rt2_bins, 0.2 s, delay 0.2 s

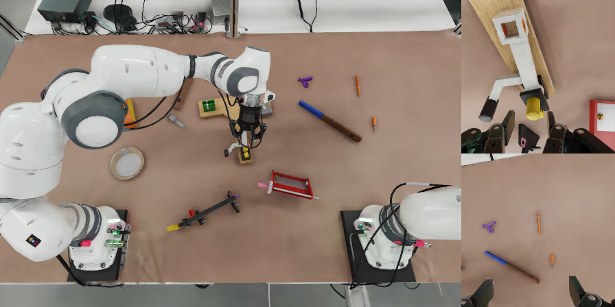R 568 -549 511, 5 -6 -100, -14 -99 5, 85. L 301 -33 106, -51 8 -86, -13 -99 -2, 40. Camera -53 19 934, 35 1 -94, 0 -100 -1

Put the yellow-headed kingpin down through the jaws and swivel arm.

0 128 128 128 128 128 128 0 126 128 124 128 128 128 133
